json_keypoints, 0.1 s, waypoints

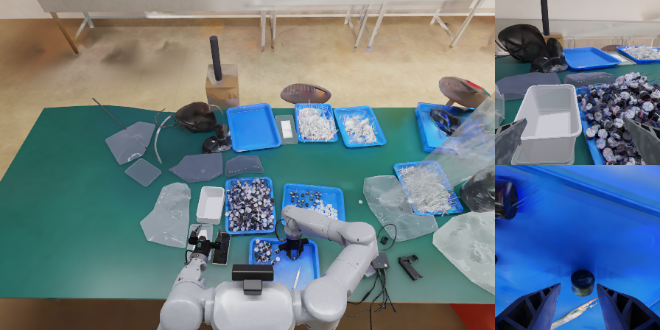R 264 -199 24, -45 -11 -89, 27 -96 -2, 29. L 350 189 187, 95 -16 -26, -16 -99 2, 83. Camera -105 2 1368, 56 2 -83, 1 -100 -1
{"right": {"points": [317.0, -185.5, 130.4, 256.9, -174.7, 24.2, 270.1, -222.3, 23.4]}, "left": {"points": [236.4, 208.3, 218.6, 342.2, 138.3, 188.0, 358.8, 239.6, 186.1]}}

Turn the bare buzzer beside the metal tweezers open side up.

{"right": {"points": [304.4, -189.3, 151.3, 257.3, -176.8, 38.9, 270.5, -224.1, 38.9]}}
